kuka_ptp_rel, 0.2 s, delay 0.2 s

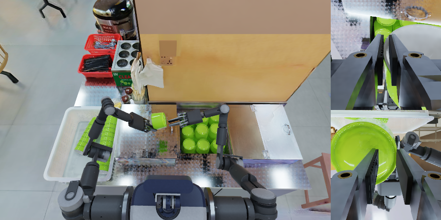R joints -53 95 98 -79 74 111 114, 496 -13 325, -15 95 -26, -99 -14 4, 20. L joints 23 83 -59 -84 109 -102 24, 465 91 300, 7 -63 -77, 99 14 -2, 6. Camera -91 -2 1390, 54 2 -84, 1 -100 -1

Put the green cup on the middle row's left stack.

R: PTP_REL {A1 -0.05, A2 0.01, A3 -1.95, A4 -0.56, A5 -0.13, A6 -1.34, A7 1.04}
R: GRIP(21.5)
L: GRIP(0.0)
